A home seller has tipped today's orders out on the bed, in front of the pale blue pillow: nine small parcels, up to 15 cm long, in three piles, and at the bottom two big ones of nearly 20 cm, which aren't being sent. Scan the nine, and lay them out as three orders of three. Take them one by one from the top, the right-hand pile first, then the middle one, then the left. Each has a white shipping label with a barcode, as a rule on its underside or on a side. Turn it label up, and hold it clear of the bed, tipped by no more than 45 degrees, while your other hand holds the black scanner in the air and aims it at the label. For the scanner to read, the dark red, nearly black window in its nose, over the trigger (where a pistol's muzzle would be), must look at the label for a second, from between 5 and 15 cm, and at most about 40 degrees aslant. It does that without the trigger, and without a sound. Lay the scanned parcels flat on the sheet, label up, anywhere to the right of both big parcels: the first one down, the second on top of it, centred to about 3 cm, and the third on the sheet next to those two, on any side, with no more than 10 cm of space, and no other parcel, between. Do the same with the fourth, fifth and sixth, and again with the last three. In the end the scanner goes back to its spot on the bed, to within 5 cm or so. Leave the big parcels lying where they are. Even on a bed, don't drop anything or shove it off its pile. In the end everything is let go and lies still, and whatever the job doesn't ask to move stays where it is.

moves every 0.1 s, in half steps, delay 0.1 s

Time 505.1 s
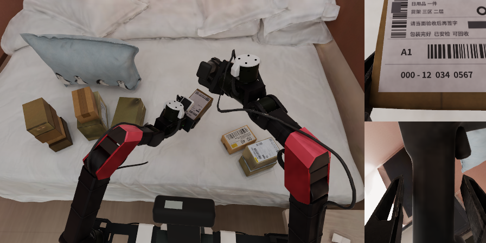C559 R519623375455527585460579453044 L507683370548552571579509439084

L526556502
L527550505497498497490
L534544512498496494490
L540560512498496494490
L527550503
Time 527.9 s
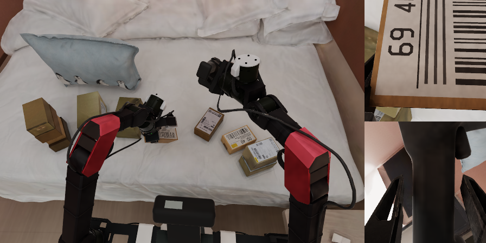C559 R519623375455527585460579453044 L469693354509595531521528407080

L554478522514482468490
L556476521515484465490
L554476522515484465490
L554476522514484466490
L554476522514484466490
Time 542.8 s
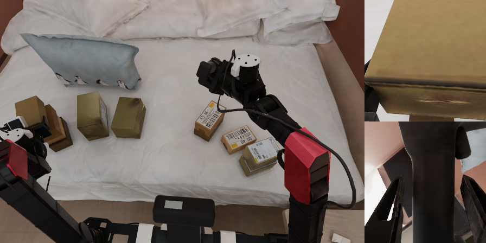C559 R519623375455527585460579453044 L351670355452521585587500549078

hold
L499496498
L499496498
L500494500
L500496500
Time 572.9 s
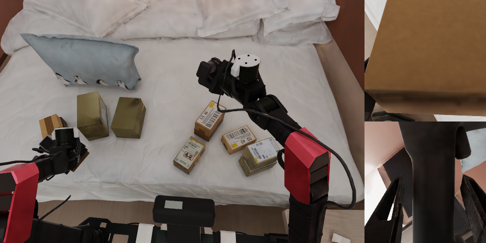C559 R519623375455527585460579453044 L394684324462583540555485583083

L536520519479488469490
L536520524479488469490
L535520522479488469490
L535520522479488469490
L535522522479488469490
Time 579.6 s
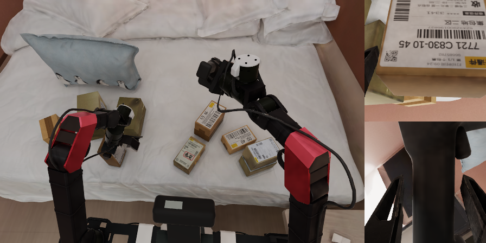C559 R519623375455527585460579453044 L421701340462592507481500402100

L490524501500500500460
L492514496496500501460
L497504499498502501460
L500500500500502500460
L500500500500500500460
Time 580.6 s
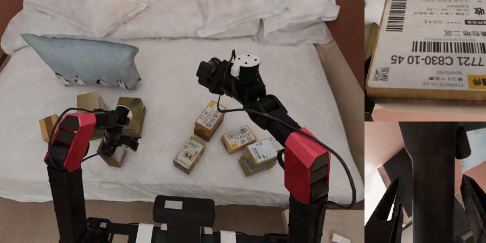C559 R519623375455527585460579453044 L421700339466594505483500401083

L565456511518484466490
L566458507516484467490
L567456509516486467490
L565456509518486466490
L565456511519484464490
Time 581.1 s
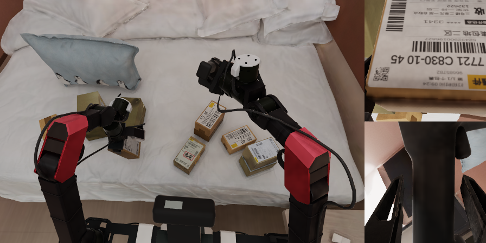C559 R519623375455527585460579453044 L436691341492599514501514401083

L567456509519484464490
L566460507518484466490
L568462508518486466490
L568468514517486464490
L570472518515484465490
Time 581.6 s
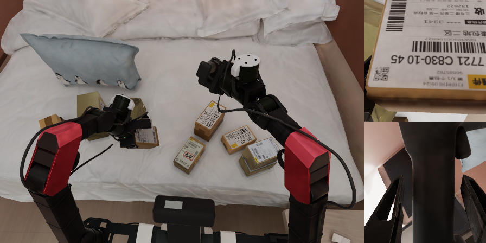C559 R519623375455527585460579453044 L452682344519594530523525406083

L572480526516484467490
L576486529516486467490
L551492518512492479490
L549500519510492480490
L559500530512486473490
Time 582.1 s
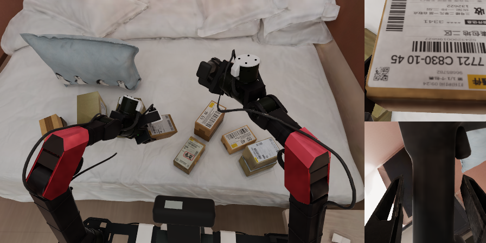C559 R519623375455527585460579453044 L466679349535584542540528412083

L553500526509492478490
L555502523510492480490
L561500530512486475490
L555498525512490479490
L555500525511492477490
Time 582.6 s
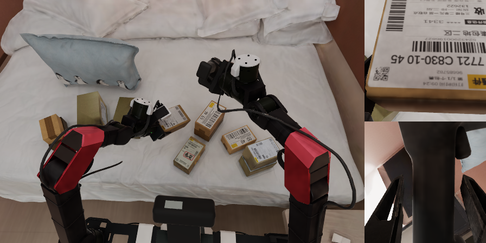C559 R519623375455527585460579453044 L480680356546571554556525421083

L562498533514486472490
L553498526511490477490
L554500522510492480490
L553494526511488477490
L556494527511490477490
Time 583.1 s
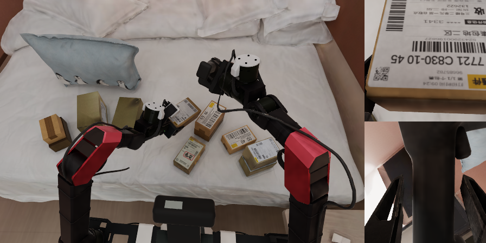C559 R519623375455527585460579453044 L492682363551557564568519430083

L537492515507496485490
L529488515508496487490
L529484517510494486490
L533486516508496487490
L529488511507496489490
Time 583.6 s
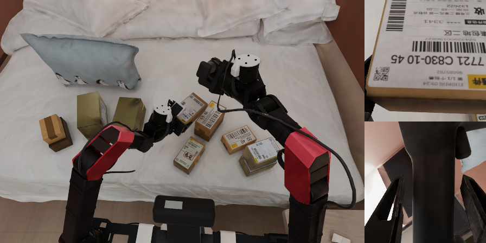C559 R519623375455527585460579453044 L499683367553548570574514434083

L523486511507496489490
L520484510507498489490
L520486510507498489490
L521484512507496489490
L520486510506496492490
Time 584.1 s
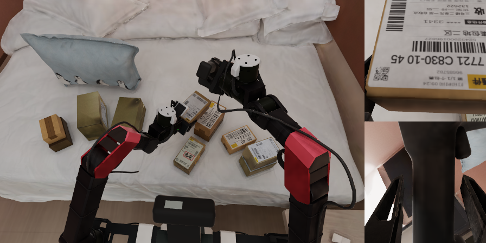C559 R519623375455527585460579453044 L503684369553543573577511437083

L515484506504498494490
L510482503504500494490
L505482502504500494490
L505482502
L505486502
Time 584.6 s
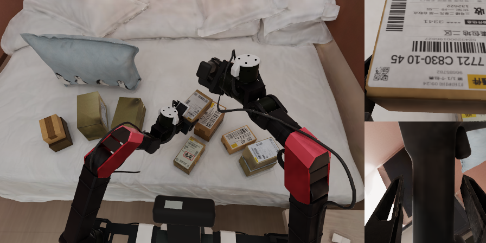C559 R519623375455527585460579453044 L505683370553541574578511438083

L504486501
L504488501
L504490501
L503492501
L501494502
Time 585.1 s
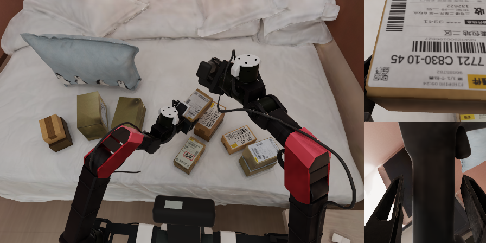C559 R519623375455527585460579453044 L505682370554540574578510438083

L500496500
hold
hold
hold
L486516522500494500490
L471532544499488498490
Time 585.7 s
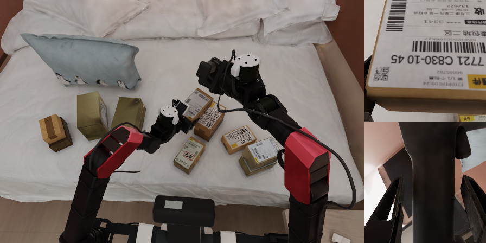C559 R519623375455527585460579453044 L505681370554539575578510438083

L463542557497484499490
L463538547496486501490
L466536543497486499490
L465532552499484496490
L463540557499484498490
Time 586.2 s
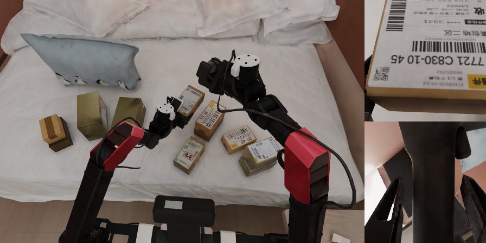C559 R519623375455527585460579453044 L499689381546539579584508447083

L466534543498488501490
L467532545499488498490
L465532552499486496490
L461542558499482498490
L466536542498486501490
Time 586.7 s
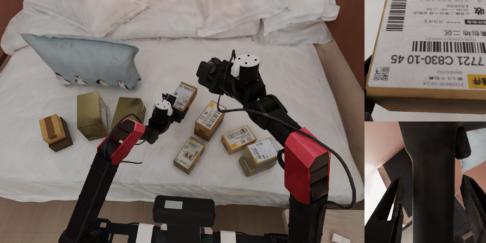C559 R519623375455527585460579453044 L493695391540539583589505455083

L468534541497488499490
L465534550499486496490
L461542558499484498490
L464538542496486501490
L466536542496488499490
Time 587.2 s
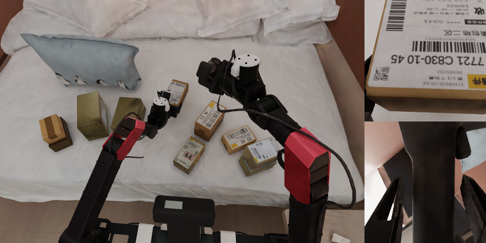C559 R519623375455527585460579453044 L484705403529539587594503467083

L465532550499486498490
L461538558499484498490
L466536542497488499490
L472544535497490499490
L479552537499490498490
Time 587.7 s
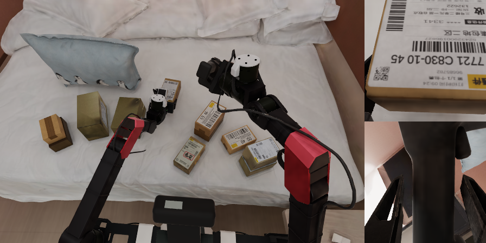C559 R519623375455527585460579453044 L477712414521540589597501477083

L483552529500494500490
L491552516
L491552510
L494530506500498500517
L494514502498498501517
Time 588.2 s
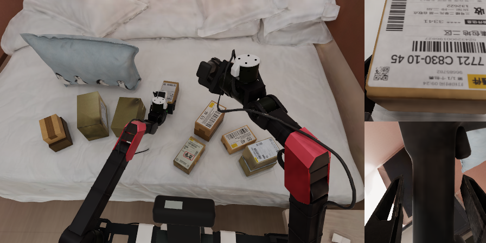C559 R519623375455527585460579453044 L476723419518539590598500480083

L494506502498500501515
L496510499
L492516496
L492518496
L493516498
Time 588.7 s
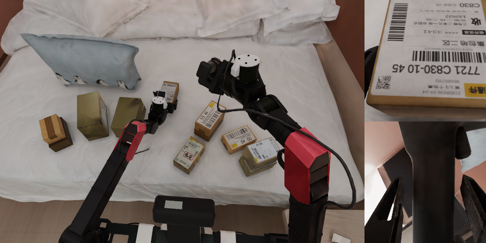C559 R519623375455527585460579453044 L476722420518538591598500480098

L495464491
L497412484
L497368484503498501500
L497352486
L476382472501490504500
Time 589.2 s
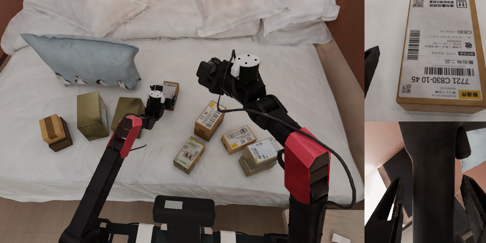C559 R519623375455527585460579453044 L474710418517540590598500481098

L453408461496482508500
L443446456496482506500
L439466460499486503500
L438478462498486501500
L454492476496490501500
